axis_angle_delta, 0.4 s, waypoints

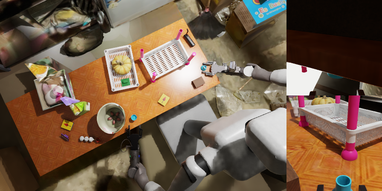R 360 -172 12, 56 81 -14, 82 -57 0, 49. L 232 398 44, 89 -45 -1, 45 89 -2, 57. Camera 280 312 1258, 8 -4 -100, -46 -89 0

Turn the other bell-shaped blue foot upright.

right position: 0.1 -0.1 0.0; rotation: -0.29 -0.03 -0.96 0.2; gripper: 5.0
left position: 4.8 -2.2 -1.2; rotation: 0.65 -0.68 0.35 1.7; gripper: 5.6
